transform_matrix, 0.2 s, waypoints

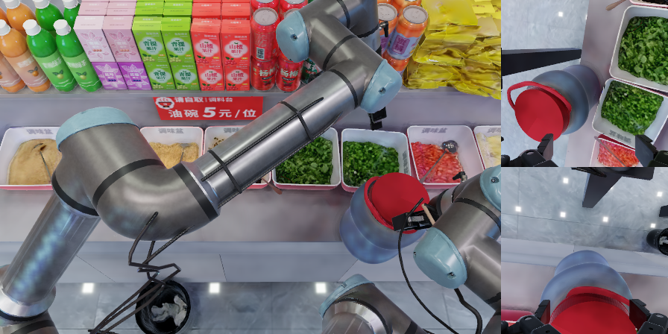R 279 -394 304, 17 2 -99, -10 100 1, 88. L 505 -300 380, -28 -29 -91, 93 14 -34, 88. Camera 0 -36 1117, 46 0 -89, -1 -100 0
right matrix: -0.980 -0.100 0.171 0.279 -0.097 0.995 0.023 -0.394 -0.172 0.006 -0.985 0.304; gripper: 0.088
left matrix: -0.230 0.931 -0.284 0.505 0.945 0.144 -0.293 -0.300 -0.232 -0.336 -0.913 0.380; gripper: 0.088

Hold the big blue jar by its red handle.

right matrix: -0.980 -0.100 0.170 0.279 -0.097 0.995 0.023 -0.394 -0.171 0.006 -0.985 0.304
left matrix: -0.104 0.920 -0.379 0.461 0.965 0.001 -0.262 -0.370 -0.241 -0.393 -0.888 0.317
